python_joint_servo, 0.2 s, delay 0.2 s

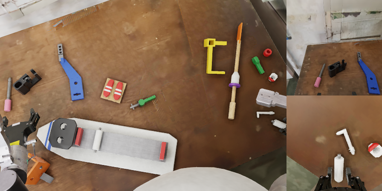R joints -75 47 50 -120 -3 43 61, 116 -484 27, 0 0 -100, 63 -78 0, 31. L joints 4 26 3 -124 -38 59 17, 465 238 155, 81 -11 -58, -14 -99 -1, 69. Camera 154 5 979, 25 -12 -96, -44 -90 0
right.servo_j([-1.316, 0.823, 0.874, -2.092, -0.053, 0.753, 1.061])
right.gripper.move(0.031)
left.servo_j([0.072, 0.450, 0.060, -2.168, -0.669, 1.028, 0.294])
left.gripper.move(0.069)

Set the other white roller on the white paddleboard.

right.servo_j([-1.272, 0.819, 0.829, -2.072, -0.081, 0.748, 1.064])
